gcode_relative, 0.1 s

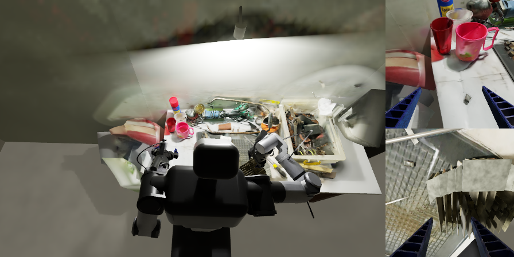R 268 -328 104, 0 -1 -100, -85 -52 0, 63. L 345 230 124, 82 -10 -56, -14 -99 -3, 103. Camera -164 38 1369, 47 2 -88, 3 -100 -1

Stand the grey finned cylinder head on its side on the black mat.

T1 G91 G1 X0.2 Y-0.6 Z-1.9 A0.0 B0.0 C0.0 S62.2
